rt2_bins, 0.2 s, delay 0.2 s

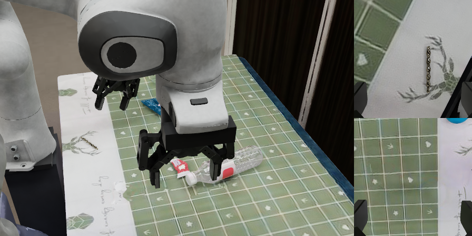R 329 -259 307, -1 1 -100, -100 1 1, 85. L 239 272 101, -38 -24 -89, -75 -48 45, 85. Camera 214 -730 775, 17 79 -59, 98 -21 0

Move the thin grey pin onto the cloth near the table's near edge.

0 128 128 128 128 128 128 0 128 128 128 128 128 128 1
